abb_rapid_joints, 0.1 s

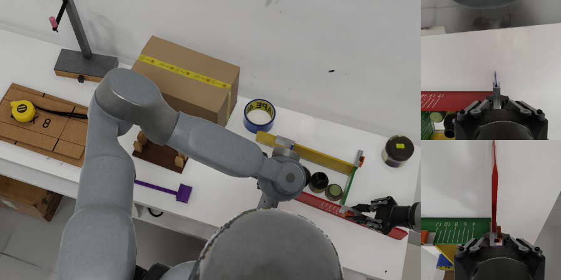R joints -1 32 -76 83 -138 -9 42, 425 -178 57, 5 71 -71, -100 6 0, 21. L joints -7 -64 81 -102 38 0 67, 416 18 57, 26 -2 -97, 6 100 0, 13. Camera -80 18 1300, 42 15 -90, 34 -94 0
T_ROB_R: MoveAbsJ [-1.4,31.6,-75.9,83.0,-138.4,-8.5,42.2], vmax, fine, tool0;
T_ROB_R: g_MoveTo 21.2;
T_ROB_L: MoveAbsJ [-7.1,-64.5,81.4,-102.3,37.6,0.2,66.8], vmax, fine, tool0;
T_ROB_L: g_MoveTo 13.2;

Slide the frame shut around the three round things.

T_ROB_R: MoveAbsJ [-1.3,31.8,-75.9,82.7,-138.5,-8.8,42.6], vmax, fine, tool0;
T_ROB_R: g_MoveTo 40.1;
T_ROB_L: g_MoveTo 0.0;
